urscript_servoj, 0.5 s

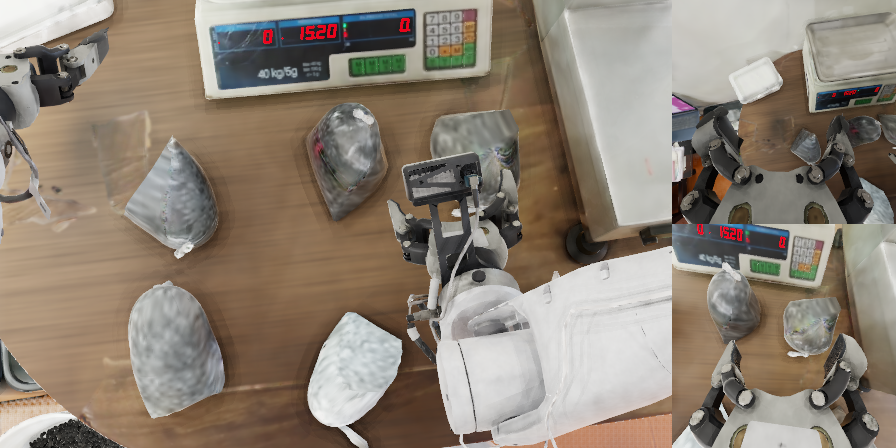R joints 16 -69 -53 -121 88 49 -71, 423 -125 95, 83 -2 -55, 5 -99 11, 119. L joints 55 -68 -82 -113 66 9 -80, 555 244 288, 81 -11 -58, -15 -99 -3, 120. Camera 231 19 875, 21 -3 -98, -12 -99 0
servoj([0.2863, -1.2109, -0.9312, -2.1161, 1.5391, 0.8573, -1.2470]) # right
rq_move(3) # right
servoj([0.9598, -1.1870, -1.4299, -1.9787, 1.1448, 0.1553, -1.3967]) # left
rq_move(0) # left

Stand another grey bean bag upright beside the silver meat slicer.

servoj([0.3550, -1.1952, -1.0758, -2.1579, 1.5242, 0.7768, -1.2034]) # right
rq_move(1) # right
